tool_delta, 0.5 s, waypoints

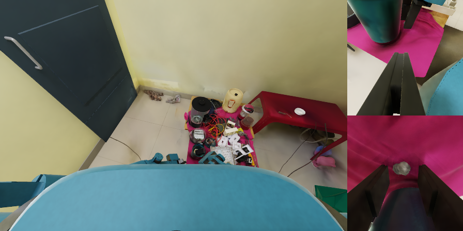R 251 1070 310, -20 95 25, -78 0 -63, 32. L 87 999 264, 75 62 24, 30 0 -95, 0. Base. Camera 1095, 0 80 60, 100 0 0

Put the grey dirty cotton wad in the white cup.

R500500504501500500492 B500500500
